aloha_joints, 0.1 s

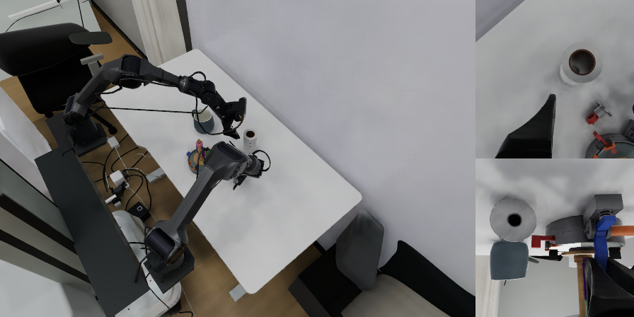R joints 11 152 -85 68 63 30, 335 -46 63, -25 79 -56, -95 -31 -1, 9. L joints -31 139 -105 -2 32 11, 475 -16 151, 36 -29 -89, -67 -75 -3, 81. Camera -2 -611 1095, 34 43 -84, 78 -62 0
[-0.548, 2.434, -1.828, -0.039, 0.554, 0.193, 0.81, 0.186, 2.647, -1.475, 1.189, 1.096, 0.524, 0.10]

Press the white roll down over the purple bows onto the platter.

[-0.536, 2.470, -1.847, -0.062, 0.492, 0.163, 0.83, 0.186, 2.647, -1.475, 1.189, 1.096, 0.524, 0.00]
